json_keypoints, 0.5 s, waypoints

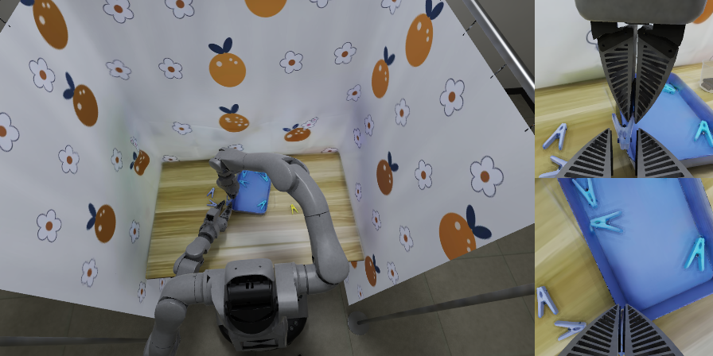R 478 94 92, 0 0 -100, -60 -80 0, 3. L 441 123 86, 82 -32 -47, -36 -93 0, 29. Camera -146 -44 1385, 48 -3 -88, -8 -100 -1
{"right": {"points": [478.5, 94.3, 211.7, 485.3, 103.7, 91.6, 471.3, 84.9, 91.7]}, "left": {"points": [342.2, 160.6, 142.1, 432.4, 100.0, 85.8, 449.7, 145.4, 85.6]}}

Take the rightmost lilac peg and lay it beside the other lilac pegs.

{"right": {"points": [478.5, 94.3, 211.7, 484.2, 102.2, 91.7, 472.2, 86.1, 91.7]}, "left": {"points": [345.9, 159.3, 140.8, 439.6, 107.8, 84.4, 449.9, 134.8, 84.3]}}
